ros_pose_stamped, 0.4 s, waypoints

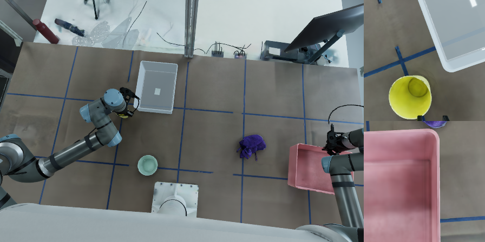R 348 -797 184, -10 1 -100, 99 -12 -10, 5. L 496 330 147, 5 12 -99, -38 -92 -13, 29. Camera 174 -28 1313, 24 1 -97, 6 -100 0
right_pose: {position: {x: 0.3482, y: -0.7969, z: 0.1843}, orientation: {x: -0.747, y: -0.663, z: 0.033, w: 0.035}}
right_gripper: {position: 0.0054}
left_pose: {position: {x: 0.4959, y: 0.3301, z: 0.1469}, orientation: {x: -0.979, y: 0.194, z: -0.010, w: 0.065}}
left_gripper: {position: 0.0294}

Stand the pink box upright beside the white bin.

right_pose: {position: {x: 0.4628, y: -0.6406, z: 0.1853}, orientation: {x: -0.882, y: -0.468, z: 0.025, w: 0.042}}
right_gripper: {position: 0.0003}
left_pose: {position: {x: 0.4958, y: 0.3303, z: 0.1470}, orientation: {x: -0.979, y: 0.194, z: -0.010, w: 0.065}}
left_gripper: {position: 0.0298}
